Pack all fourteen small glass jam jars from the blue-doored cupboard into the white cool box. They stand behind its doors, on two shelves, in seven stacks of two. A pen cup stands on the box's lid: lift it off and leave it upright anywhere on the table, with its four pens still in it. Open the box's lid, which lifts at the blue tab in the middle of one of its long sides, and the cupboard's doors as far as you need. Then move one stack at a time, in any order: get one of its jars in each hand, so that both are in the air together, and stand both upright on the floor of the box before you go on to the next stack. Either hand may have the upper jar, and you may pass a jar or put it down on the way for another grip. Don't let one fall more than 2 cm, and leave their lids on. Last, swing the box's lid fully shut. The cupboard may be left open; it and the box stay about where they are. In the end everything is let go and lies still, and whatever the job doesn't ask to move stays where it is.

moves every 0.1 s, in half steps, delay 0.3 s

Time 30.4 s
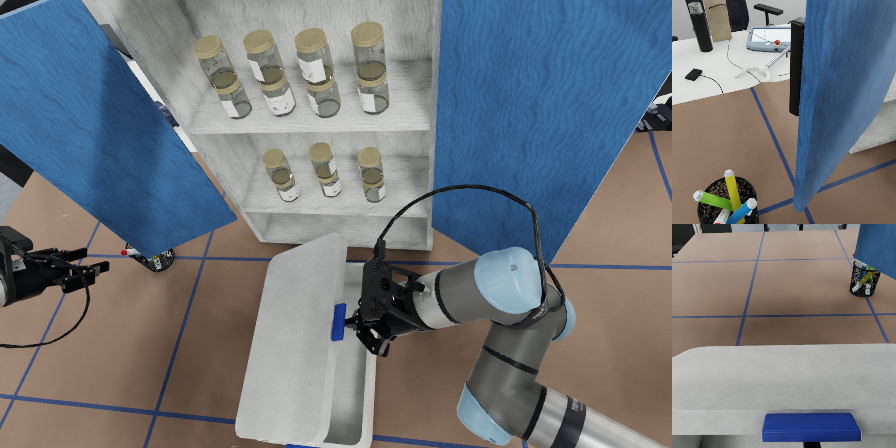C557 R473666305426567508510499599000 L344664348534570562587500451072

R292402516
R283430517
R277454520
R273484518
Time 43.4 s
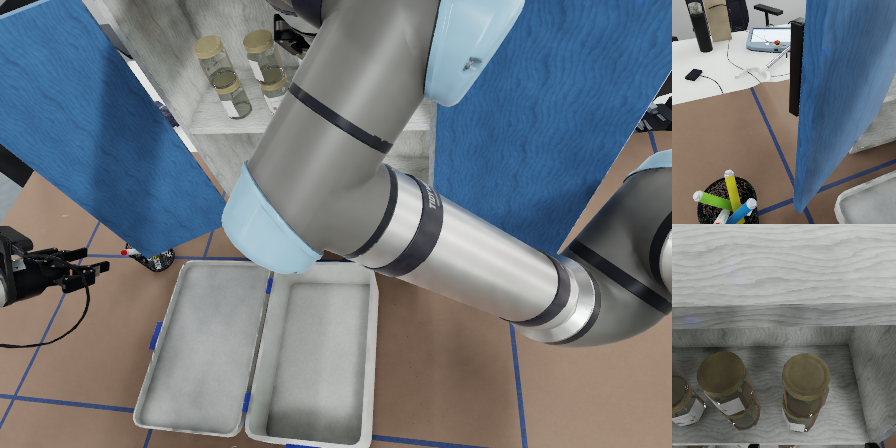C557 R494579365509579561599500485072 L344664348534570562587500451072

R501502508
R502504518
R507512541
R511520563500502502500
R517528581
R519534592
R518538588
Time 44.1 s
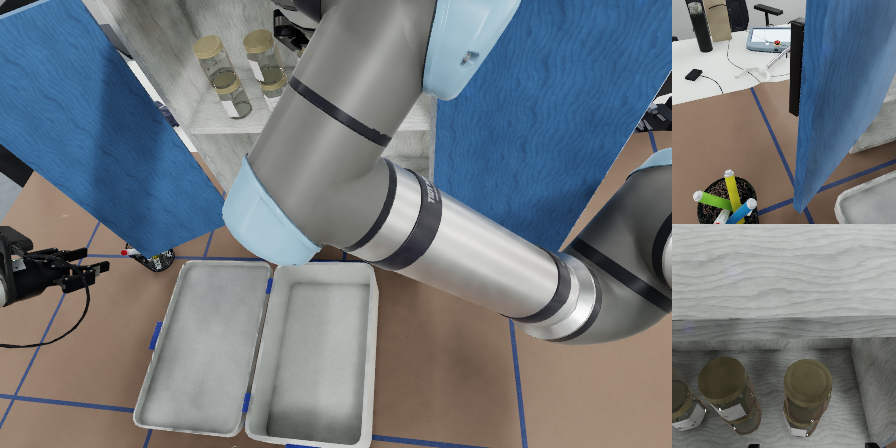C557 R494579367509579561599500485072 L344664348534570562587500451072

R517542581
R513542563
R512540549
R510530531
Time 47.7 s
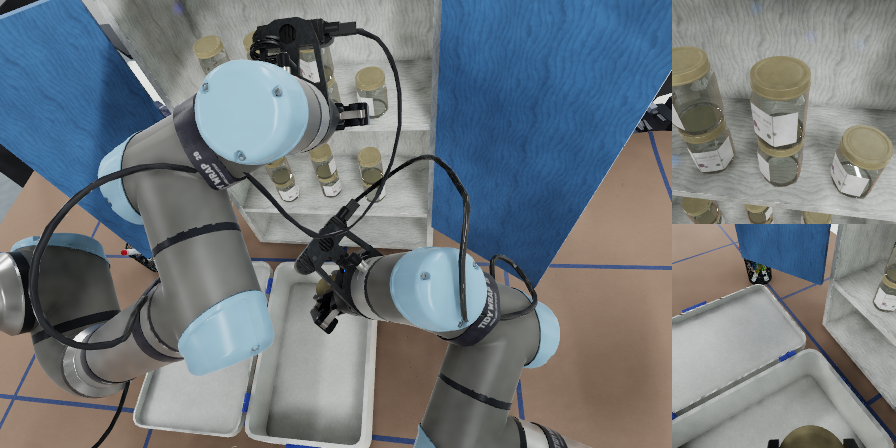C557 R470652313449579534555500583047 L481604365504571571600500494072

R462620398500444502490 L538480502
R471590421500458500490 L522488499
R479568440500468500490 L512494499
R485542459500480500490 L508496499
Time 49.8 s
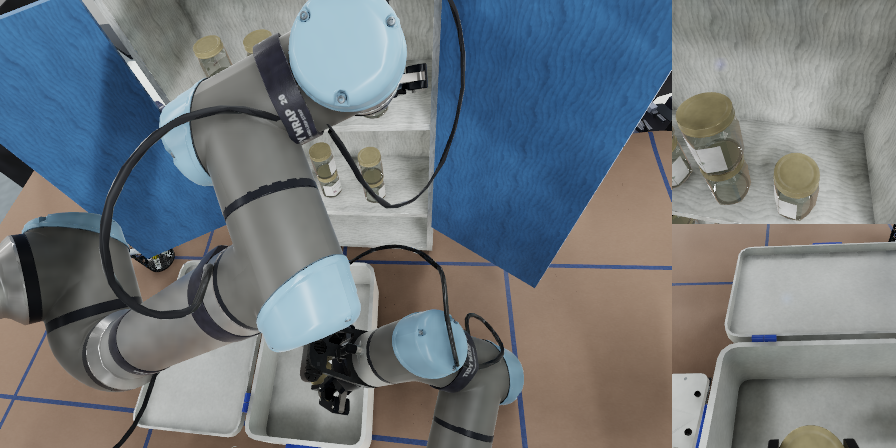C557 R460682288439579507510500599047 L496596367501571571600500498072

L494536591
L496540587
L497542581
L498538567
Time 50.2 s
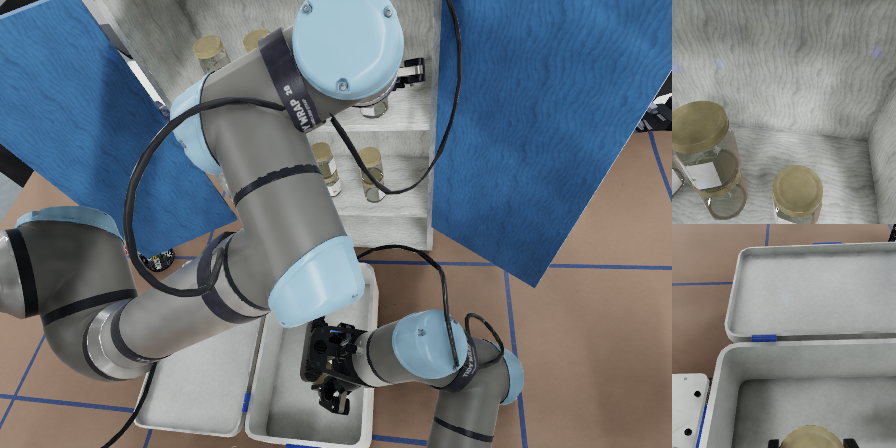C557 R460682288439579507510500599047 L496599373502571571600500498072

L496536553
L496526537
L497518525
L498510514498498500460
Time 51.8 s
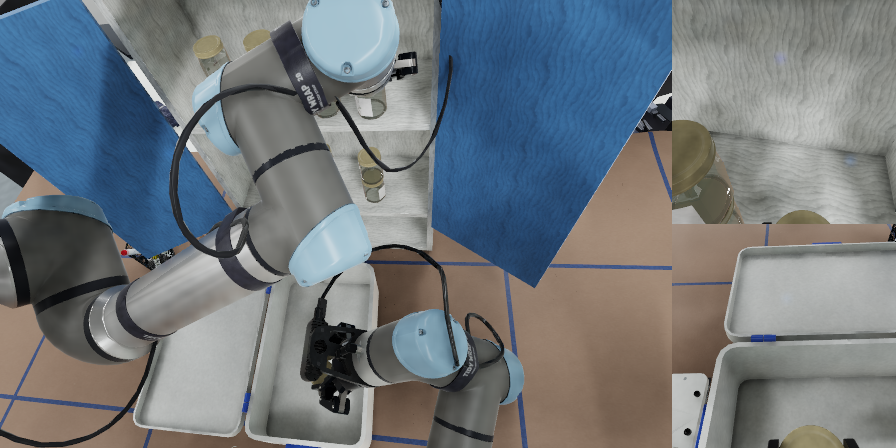C557 R460682288439579507511500599047 L495603381500571570600500499048

L469564407500536500490
L459600408500548500490
L453626407500558500490
L445658410500562500490
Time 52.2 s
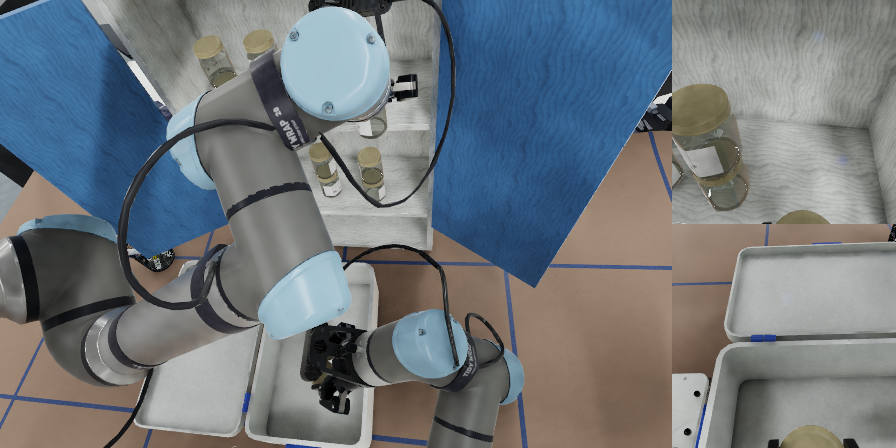C557 R460682288439579507511500599047 L494603369505571570600500493048

L442684412500564500490
L440702420500560500490
L441716428500556500490
L442722436500552500490
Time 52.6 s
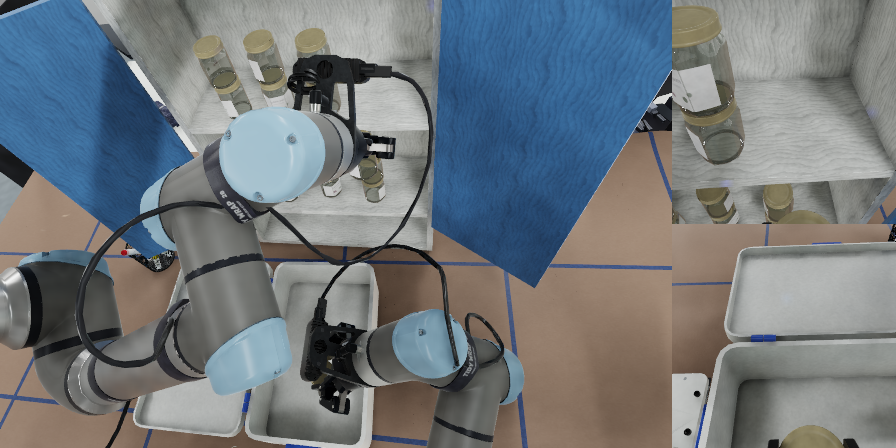C557 R460682288439579507511500599047 L489617358520571567596500472048

L443728442500550500490
L446722448500546500490
L448718454500542500490
L453694459500536500490
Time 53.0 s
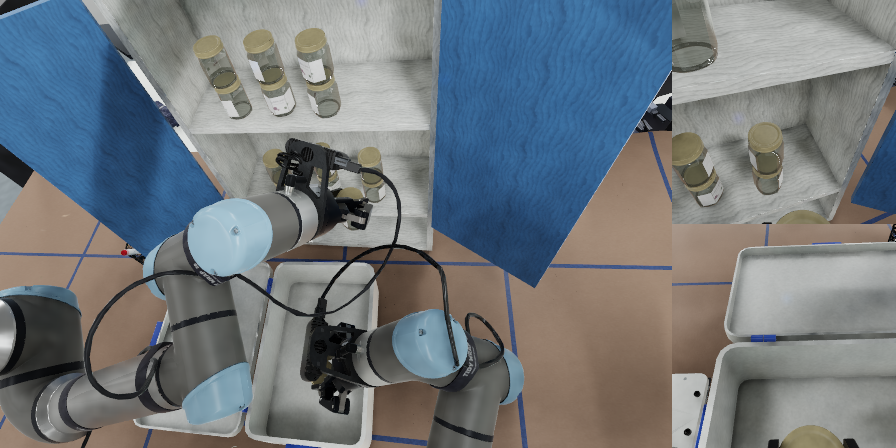C557 R460682288439579507511500599047 L483642350535571561587500450048

L458670465500532500490
L467630472500524500490
L475598479500518500490
L484564484500512500490
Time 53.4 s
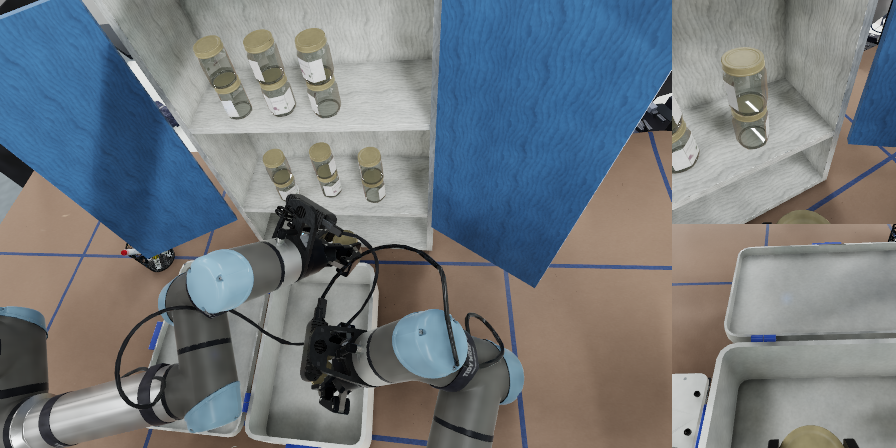C557 R460682288439579507511500599047 L477668345545571554576500436048

L491538489500508500490
L495522493
L497512494
L497506494
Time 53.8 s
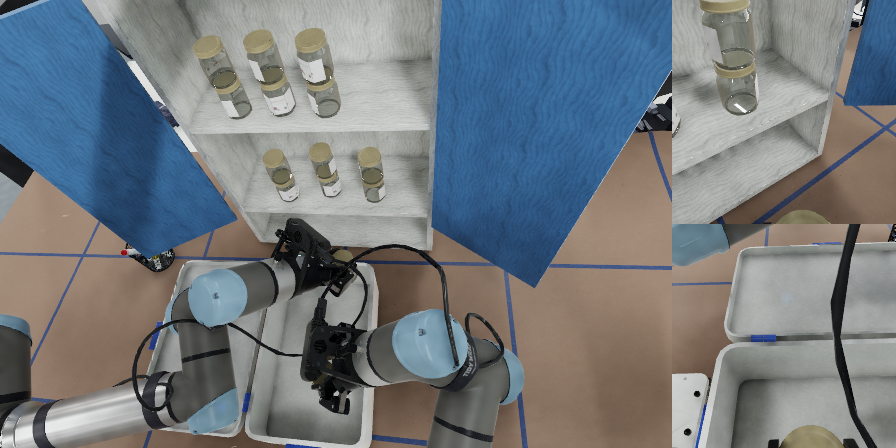C557 R460682288439579507511500599047 L474680343550571550571500429048

L499504494
L500504496
L500502496
hold
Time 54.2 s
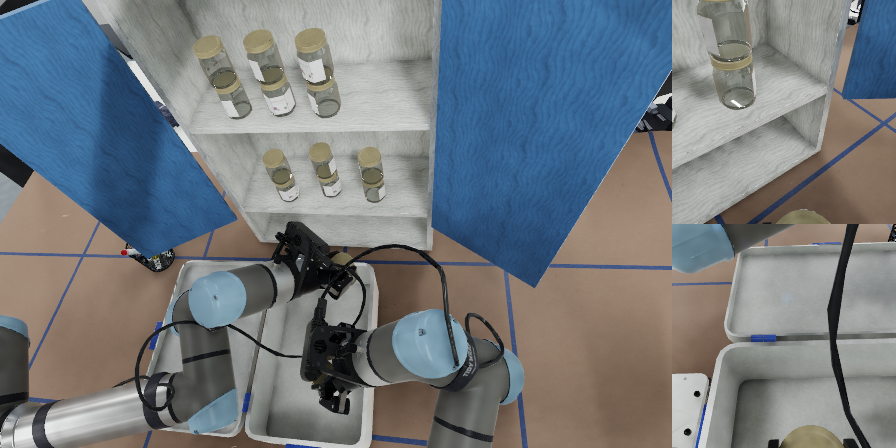C557 R460682288439579507511500599047 L473682342550571549570500428048

hold
hold
hold
hold
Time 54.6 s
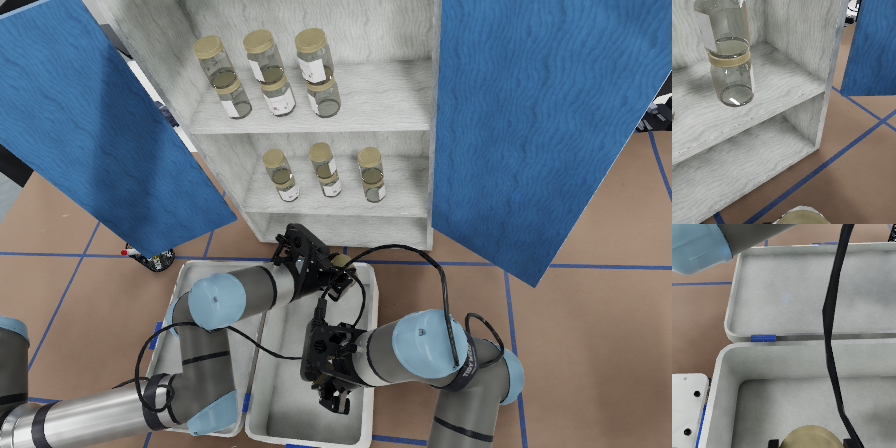C557 R460682288439579507511500599047 L473683342551571549570500428048

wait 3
R500508498 L500508502
R502516498 L500516502502500500490
R502544498 L500542502
R504570498 L500568500
R504602498 L500600500
R504626500 L500624498
R502630500 L500630498
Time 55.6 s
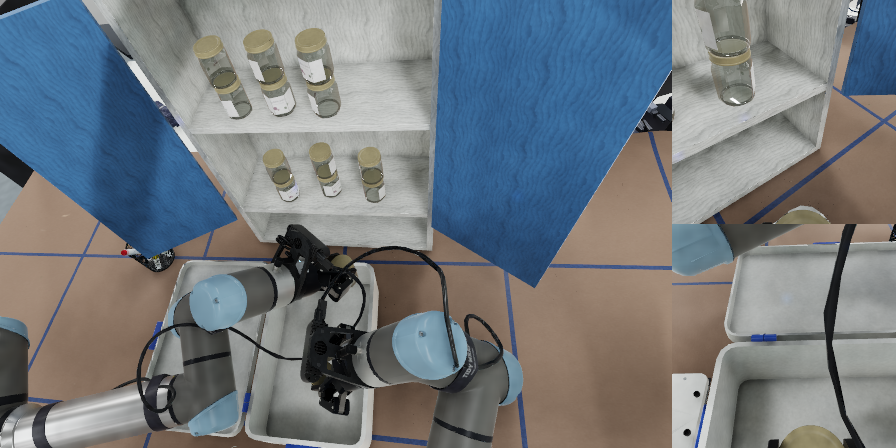C557 R460684288439579507510500599047 L473684342551571549570500428048

R502628500 L500626498
R502608500 L502606498
R500592500 L502590500
R502572500 L502570500
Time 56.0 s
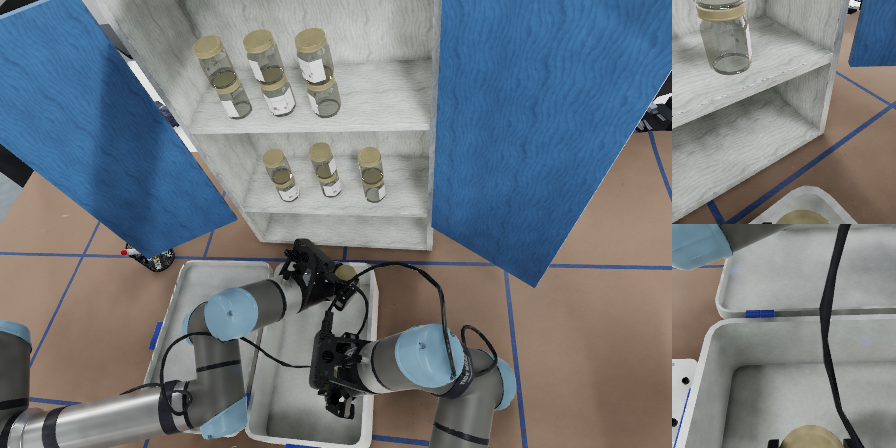C557 R460697288439579507510500599047 L473697342551571549570500428048

R500558500 L502556500
R500540500 L502538498
R500524500 L502524498
R500514500498500500514 L502512498500500498514
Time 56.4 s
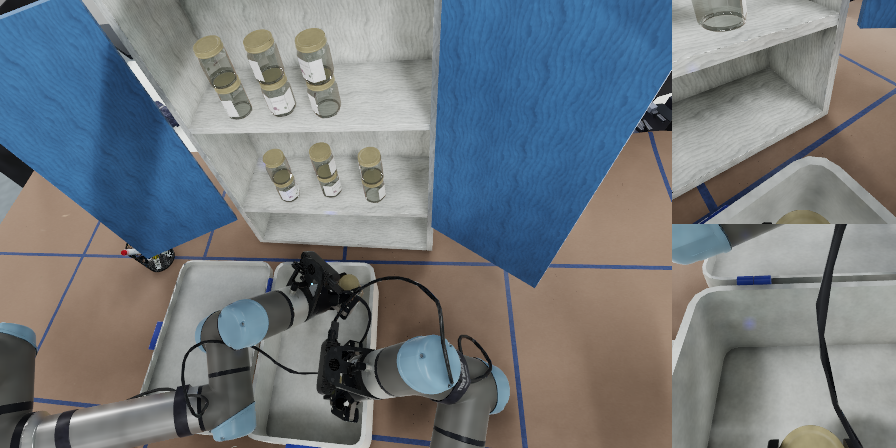C557 R460709288439579507510500599047 L473709342551571549570500428048

R500506500498500500511 L502504498500500498510
R500502500498500500511 L502500500500500498510
R500500500500500500511 L502498500500500500510
R502490502500500500508 L502486500500500500510
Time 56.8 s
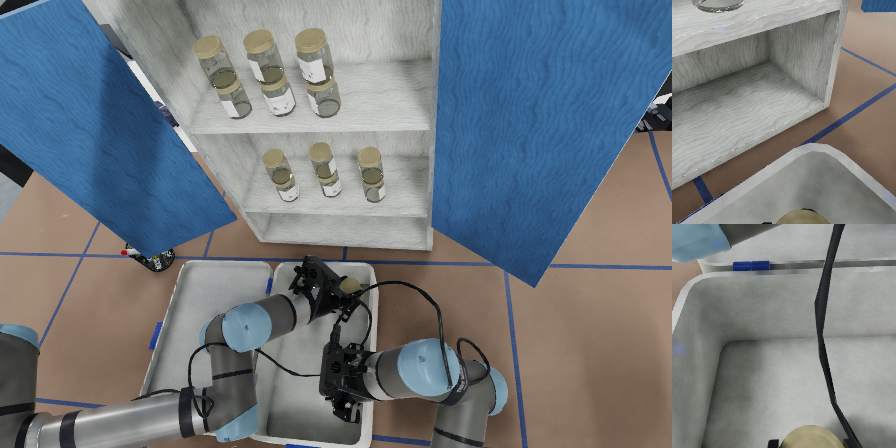C557 R460712288439579507510500599047 L473713342551571549570500428048

R502480502 L500476500
R502450502 L500444500
R502422502 L498416500
R504398502 L491382505500498502514
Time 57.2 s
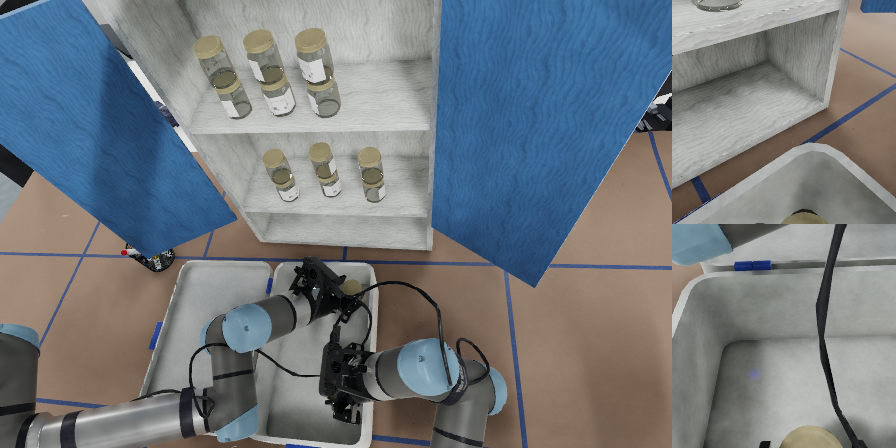C557 R460712287439579506510501599058 L473712342551570549570500428058

R506380503500504500500 L487356510500496502514
R515376504502512502514 L472338521498490502514
R523378505502522504514 L459328531498484502514
R539378510503538508514 L443314545496476502500
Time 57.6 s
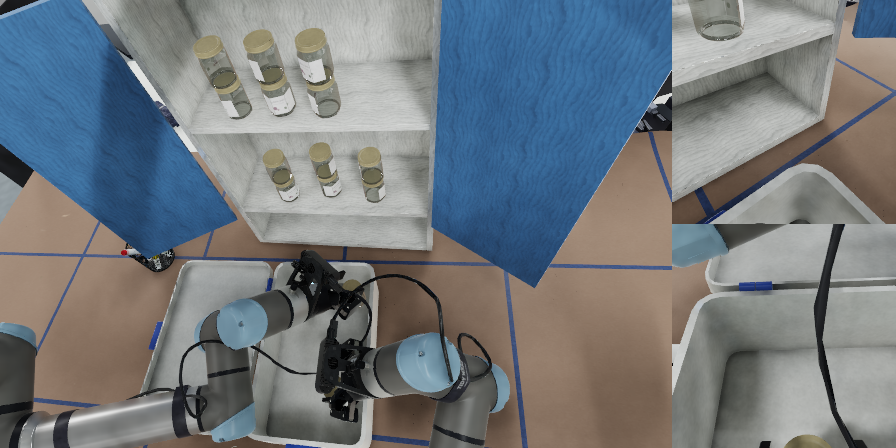C557 R460704288439579506510501599058 L474704341551570549570500428058

R552376514505552511514 L430300554496472502500
R562370515506566513500 L421290564496468502500
R568366516506574515500 L415282566496466502500
R566374516506570513500 L413278568496464502500
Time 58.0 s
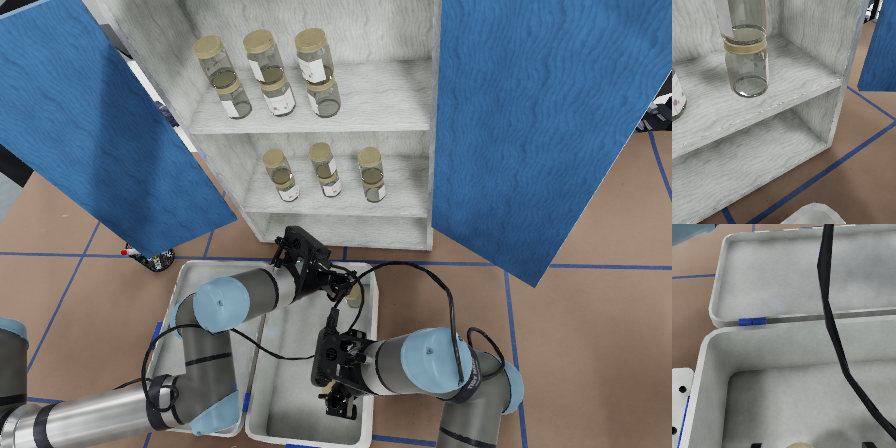C557 R462690288438578512519500598070 L470684345548571552574500432071

R562384515506564513500 L413274566496464502500
R550410510503550510500 L411274567496464502500
R537432508503538508500 L411274567496464502500
R525456505501524506500 L411274567496462502500
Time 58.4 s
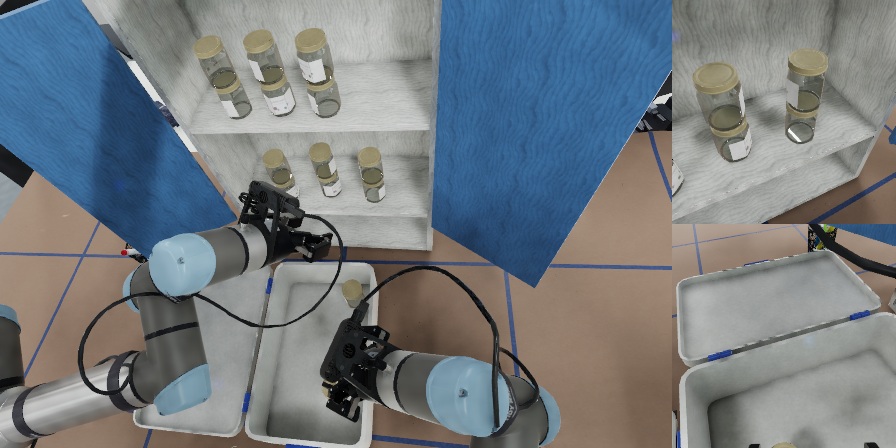C557 R469675291440574531545500589072 L461659353540572557582499443071

R514474502500514502500 L411274567494462503500
R508486501500508502500 L411272567494462503500
R506492499 L409272565494464501500
R504496498 L413280562496464500500
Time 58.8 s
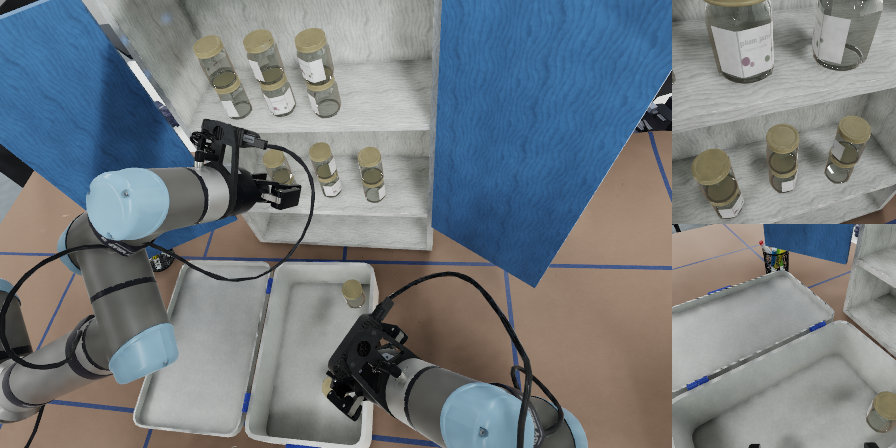C557 R474666292444571542560500580072 L452632361530574561590499456071

R502498498 L414288558496466500500
L425312551496470502500
L435336544496474502500
L448374534498480502500
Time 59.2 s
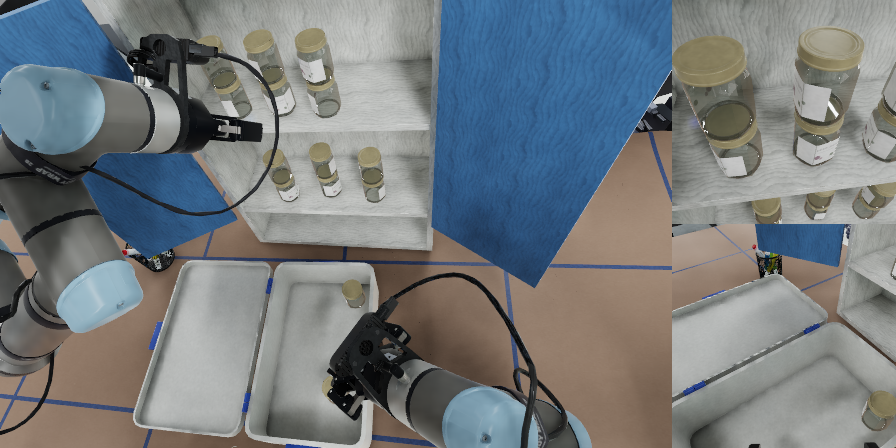C557 R475664292444571544562501578072 L442605370520575563596499470071

L461406525498484500500
L472438515498490500500
L481462508500494500500
L488480503
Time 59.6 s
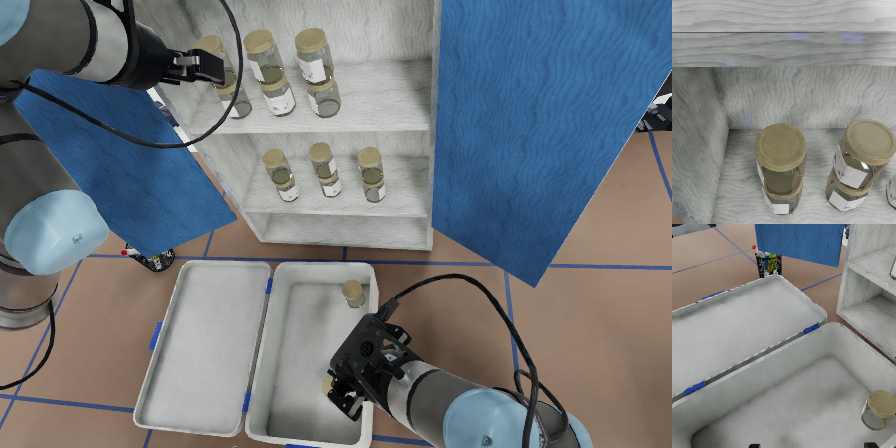C557 R475664292444571544563501578072 L434585376512576564598500481071

L492488501
L494494499
L494496499
L494496499
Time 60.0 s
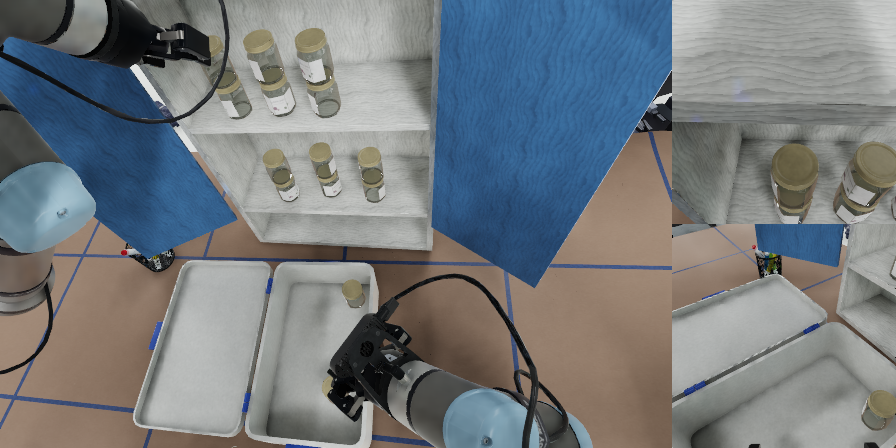C557 R475664292444571544563501578072 L432580377511576564599500484071

L496498498
hold
hold
hold
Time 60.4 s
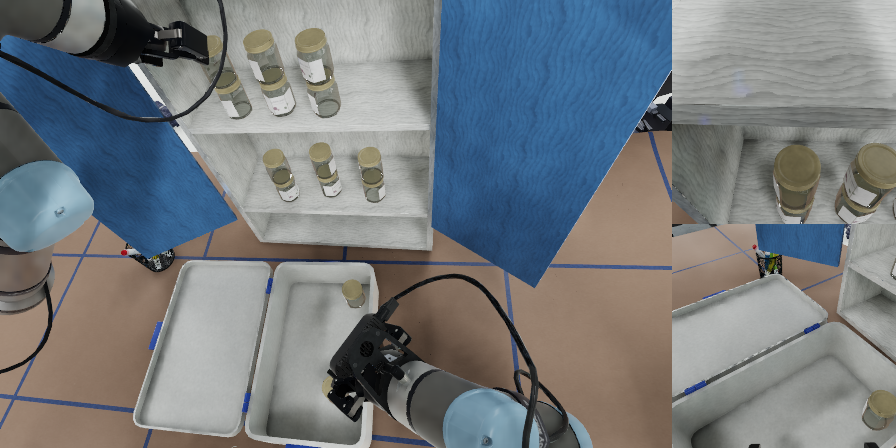C557 R475664292444571544562501578072 L431579377510576564599500485071

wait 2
L501504510
L502508518
L505516542498500500500
L507524564
L511530579
L512534589
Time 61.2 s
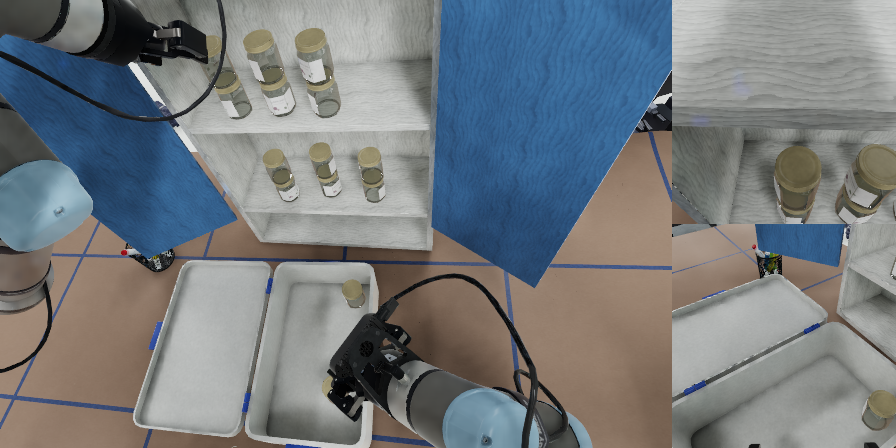C557 R475664292444571544562501578072 L431579378510576564599500485071

L512538587
L511540579
L507538564
L506536550
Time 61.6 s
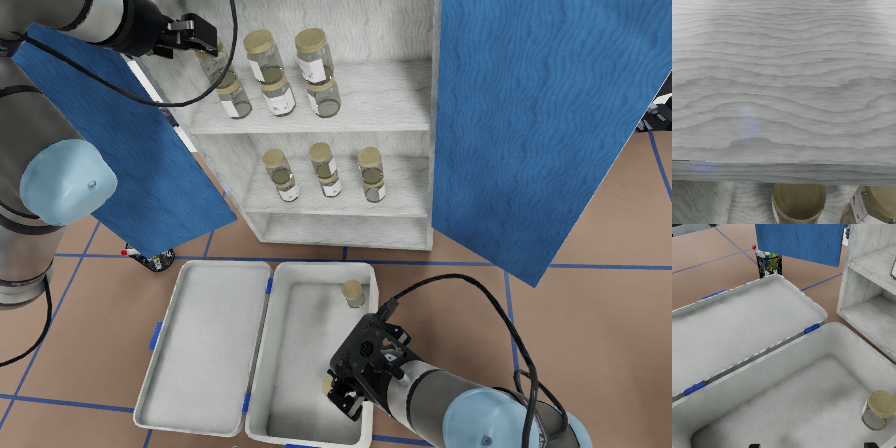C557 R475664292444571544563501578072 L433582386510577564599500485071

L504526532
L502518520
L501512510
L501506506
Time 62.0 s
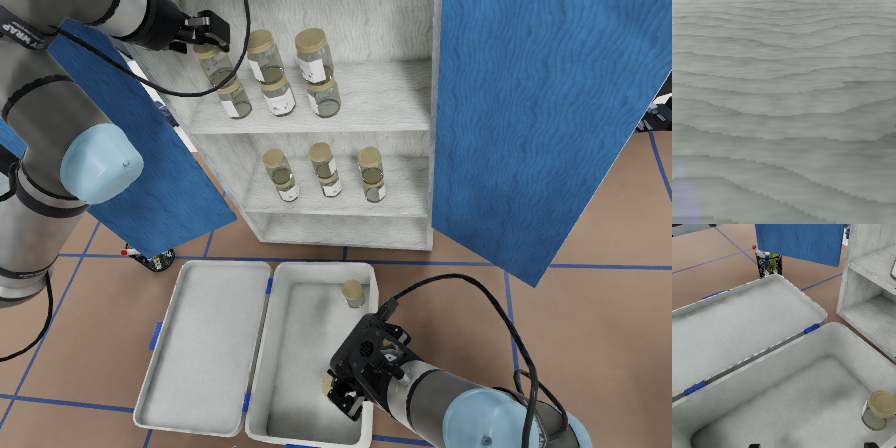C557 R475664292444571544563501578072 L434587394510577563599500485071

L500504504
hold
hold
hold
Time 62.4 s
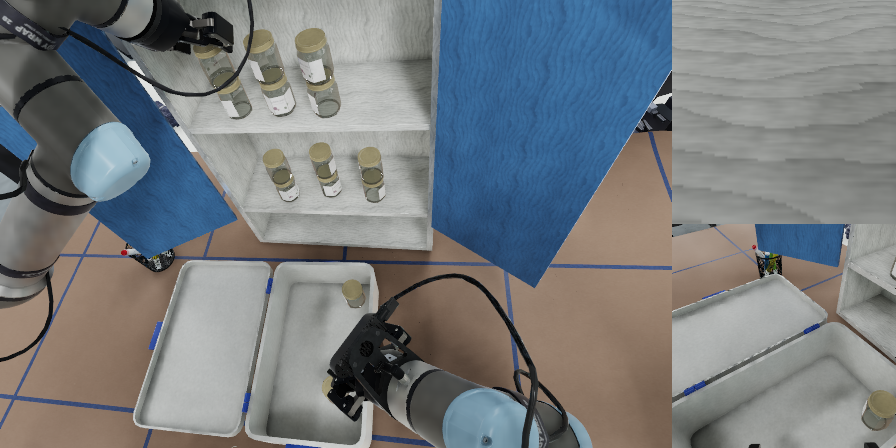C557 R475664292444571544563501578072 L434588396510577563599500485071

hold
hold
L500498498498500500460
R502500498 L500496496498500502460
L500496498498500502460
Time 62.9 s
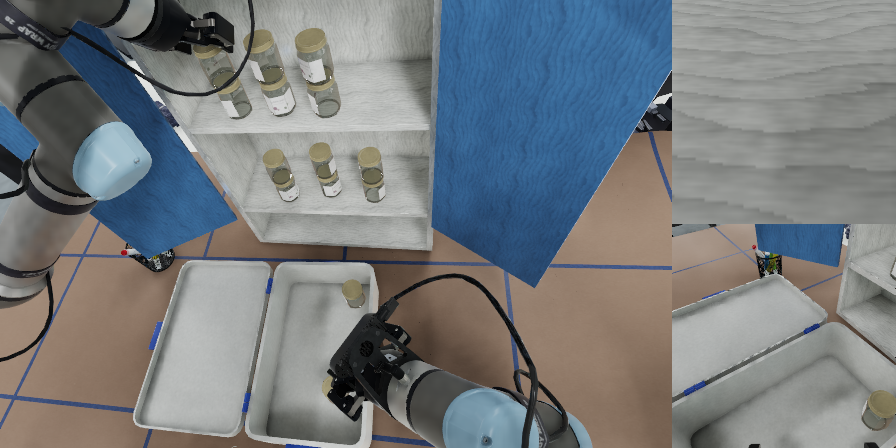C557 R475664292444571544563501578072 L434589396510577563599500485071

L500494498
L499484494500500500460
L499478488502500500460
L496472466502500500460
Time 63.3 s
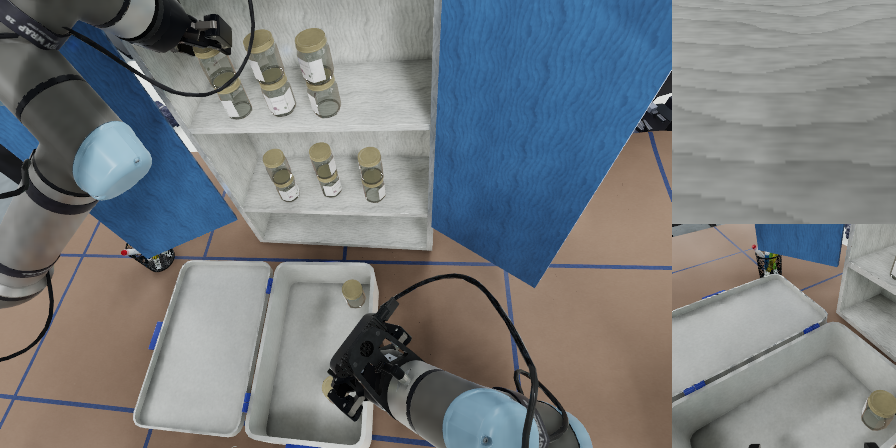C557 R475664292444571544563501578072 L434589396510577563599500485054

L494466446502500500460
L491468423
L491472400500502500490
L496488394500508500490
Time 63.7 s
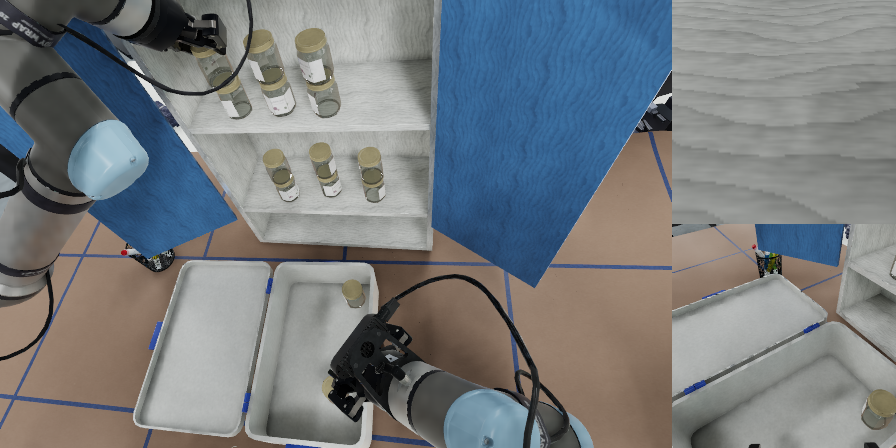C557 R475664292444571544563501578072 L433587394509577563599500485047

L500502393500514500490
L511528400500526500490
L517552407500536500490
R505494507 L533584406500552500490
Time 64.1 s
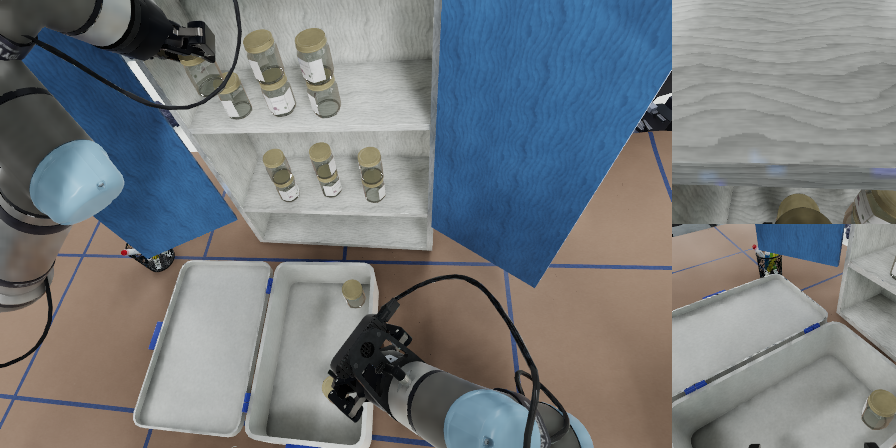C557 R475664291444571544563501578072 L432584384510577563599500484047

R510488513500504500500 L545608400500566498490
R525470527500510500500 L557634387500582498490
R541452544502516500500 L566654374500594498490
R564428565502526500500 L571668363500602498490
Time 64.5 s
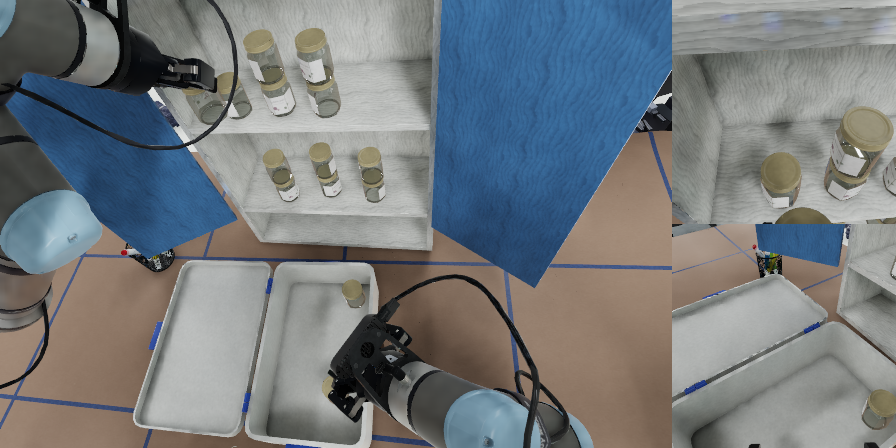C557 R475664292444571544562501578072 L434590373518577561596500470047

R584408583502534500500 L574676357502606498490
R593396594502538500500 L576682352502608498490
R596390598502542500500 L575684350502610498490
R582396597502540500500 L574686353500610498490
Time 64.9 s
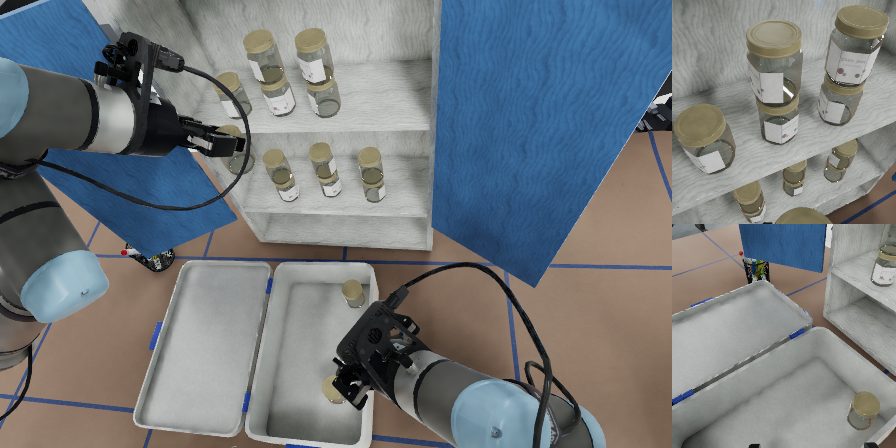C557 R479659296447570547567501574072 L442608359539578549579500438047

R565400593502540500500 L573686351500610498490
R541404594502538500500 L571688351500610498490
R523408594502538500500 L571688351500610498490
R497410599502540500500 L570686353500610498490
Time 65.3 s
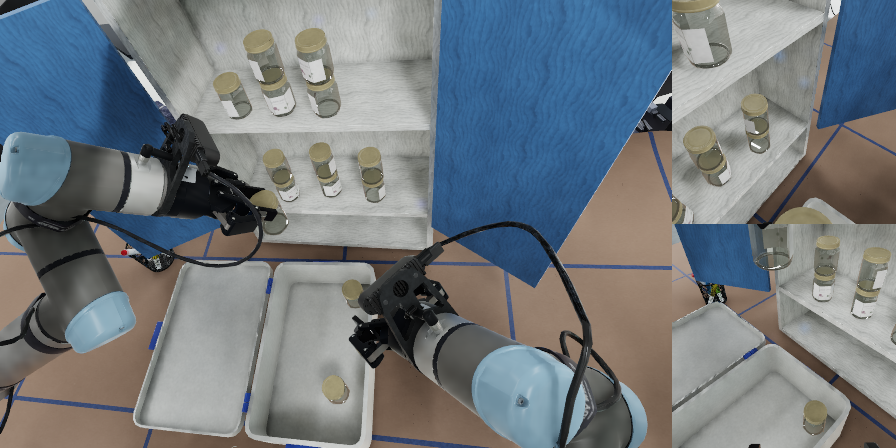C557 R490647308456570556578500562072 L452630341558577527543499410047

R480410603502540500500 L570686353500608498490
R456410608502542500500 L565674362500602498490
R439414614502544500500 L563660370500596498490
R415414619502546500500 L553636387500582498490
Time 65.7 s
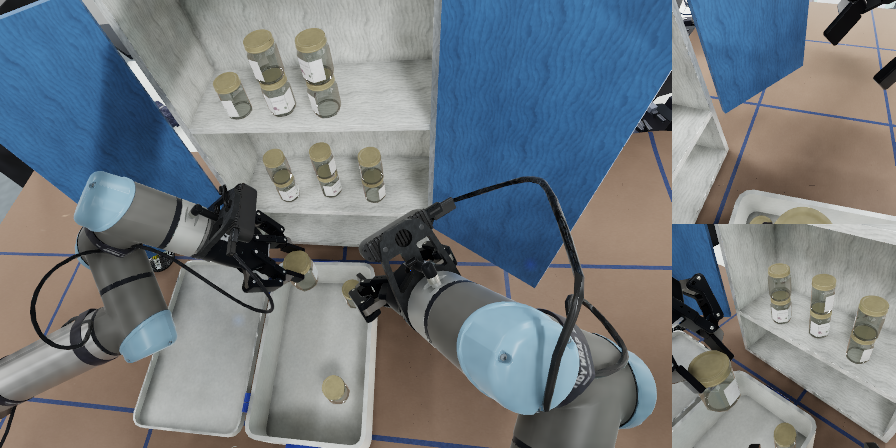C557 R493636319465570563587500549072 L460653324563577498499499400047

R397412623502548500500 L547616404500570498490
R376412627502550500500 L536586427500554498490
R358410631502550500500 L528562446500540498490
R344410633502552500500 L518538466500526498490
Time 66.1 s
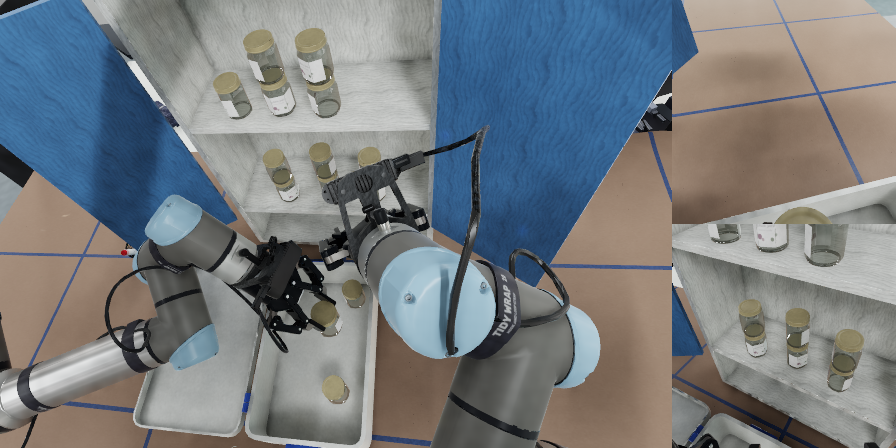C557 R486626332477569568595499532072 L467673308558577473460499408047

R334410634502552500500 L512522479500516498490
R328412633502552500500 L509510487500508498490
R324412633502552500500 L505504493
R329416626502548500500 L506500495
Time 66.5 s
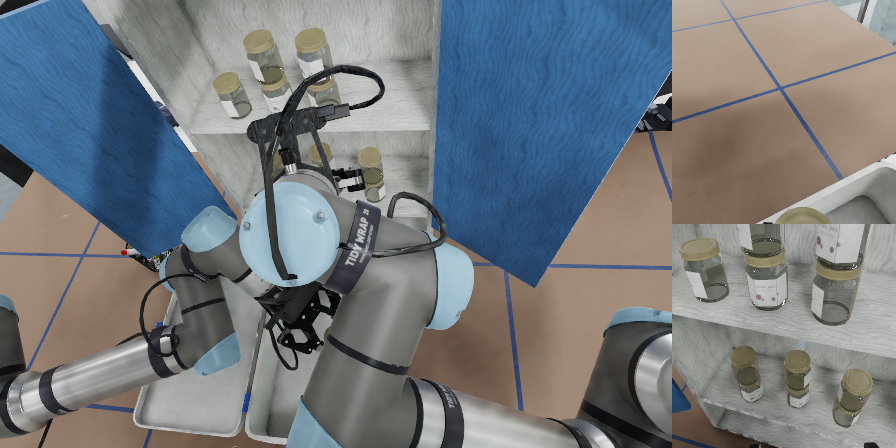C557 R470616348492569572599499512072 L471681301552577463444499417047

R337418622502546500500 L504498498
R359428607502540500500 L504498498
R378436593502536500500
R408450571502528500500
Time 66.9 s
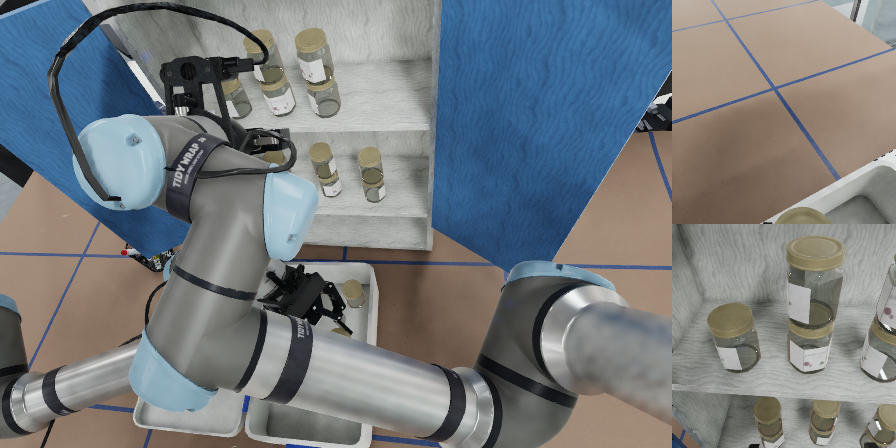C557 R449607363507569572600499491072 L471683300552577462442499419047

R432462552500522500500
R458474533500514500500
R476482521500508500500
R487488512
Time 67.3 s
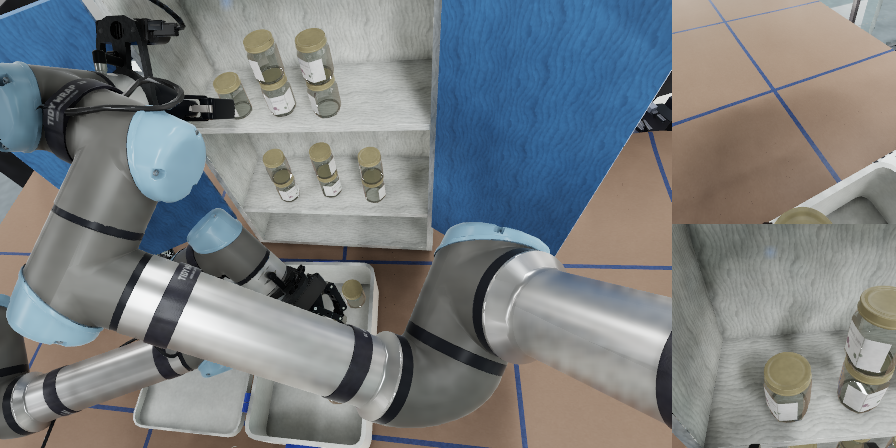C557 R433600375518568571597499476072 L472682300552576461441499419047

R495492507
R498494504
R500494504
R500494504
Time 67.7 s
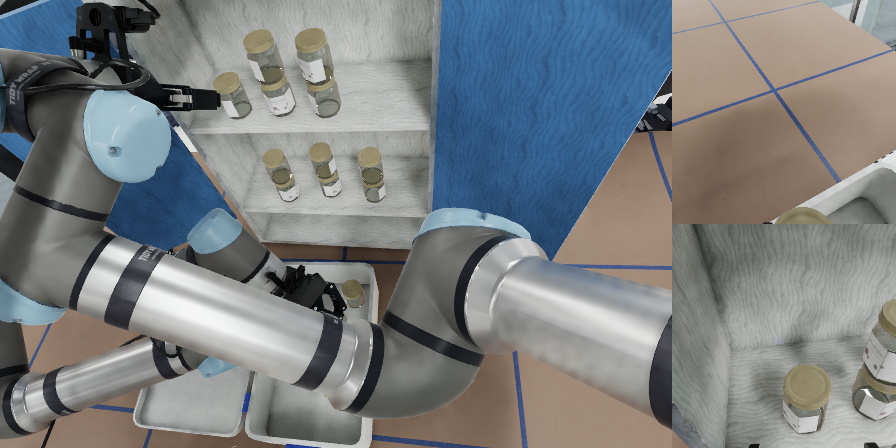C557 R429598378521569570596499472072 L472682300552576462441499419047

R500496502
hold
hold
hold
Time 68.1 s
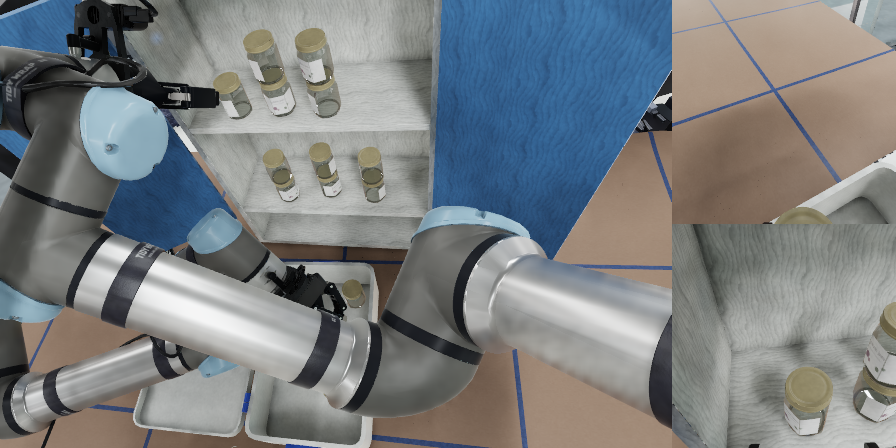C557 R429597378521568570596499471072 L472682300552576462441499419047

hold
R505504507
R508506515
R516512536
R527520555500500502500
R533530573
R534538583
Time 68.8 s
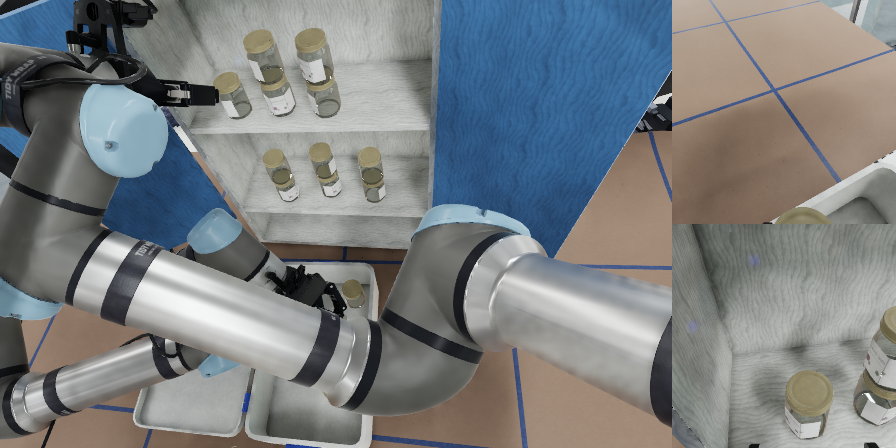C557 R429596379521568570596500471072 L472682300552576462441499419047

R531542579
R529546573
R523544560
R520540548
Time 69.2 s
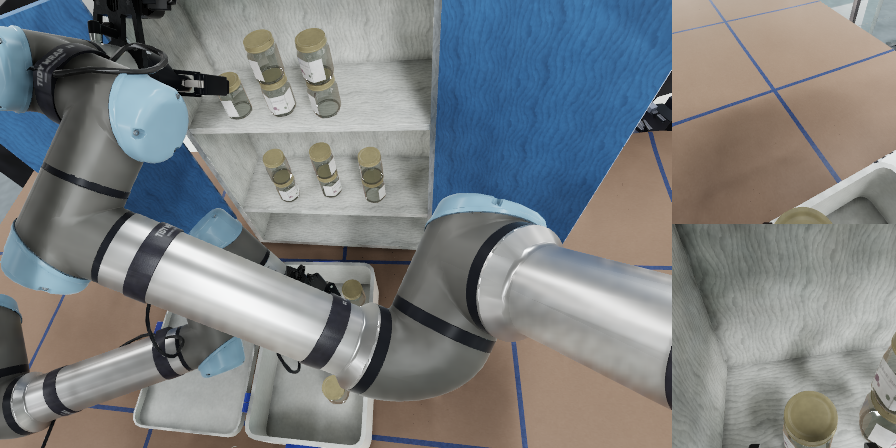C557 R432599387520568570596501472072 L472682300552576462441499419047

R514530533
R510522519
R507516511500500498460
R507512505500500498460
